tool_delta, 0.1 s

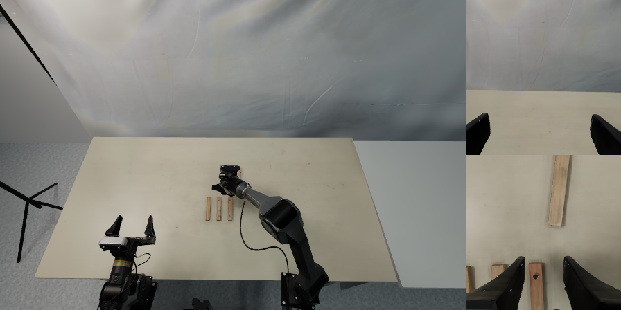R -11 986 478, 4 96 29, 100 -2 -6, 41. L -341 808 284, 3 2 100, 100 -1 -3, 100. Camera 1043, -1 83 56, 100 1 0

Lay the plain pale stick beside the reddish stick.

R563514522498494507501
